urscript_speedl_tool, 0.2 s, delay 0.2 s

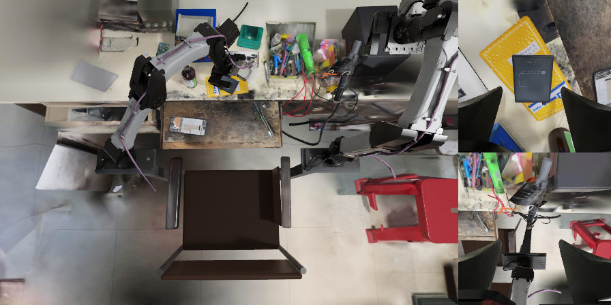R 439 653 418, -3 88 48, 100 2 2, 87. L -7 930 468, 41 88 -23, -44 -2 -90, 87. Camera 1058, 0 98 18, 100 0 0

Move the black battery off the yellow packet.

speedl(in_tool([0.000, 0.000, 0.000, 0.00, 0.00, 0.00]), a=5) # right
rq_move(0) # right
speedl(in_tool([-0.014, 0.002, 0.027, 0.00, 0.00, 0.00]), a=5) # left
rq_move(0) # left
